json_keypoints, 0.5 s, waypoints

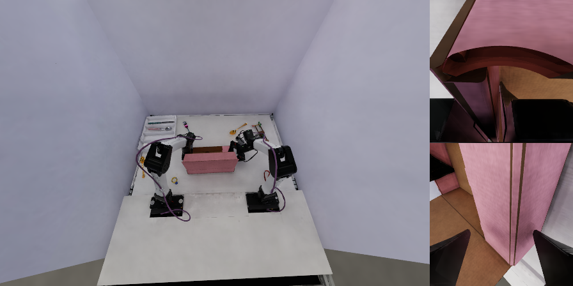R 267 -120 81, 6 71 -71, -4 -70 -71, 89. L 261 186 17, -5 2 -100, 2 -100 -2, 8. Camera -167 16 957, 54 -3 -84, -3 -100 1
{"right": {"points": [259.6, -204.4, 165.4, 269.1, -81.3, 119.4, 265.2, -158.0, 42.2]}, "left": {"points": [266.9, 183.1, 137.2, 261.1, 171.9, 17.1, 260.4, 199.9, 17.8]}}

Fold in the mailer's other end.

{"right": {"points": [265.9, -202.2, 171.2, 273.8, -83.7, 122.0, 274.5, -147.4, 55.2]}, "left": {"points": [265.4, 182.3, 137.6, 260.9, 173.8, 17.6, 260.6, 193.8, 17.8]}}
